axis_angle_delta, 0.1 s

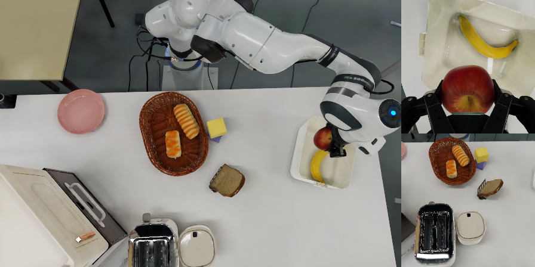R 455 551 179, -1 -1 -100, 100 3 -1, 75. Camera 658 117 1150, -21 -1 -98, -4 100 0

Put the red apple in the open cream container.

position: 0.0 0.0 -6.8; rotation: 0.73 -0.63 -0.26 0.6; gripper: 3.4
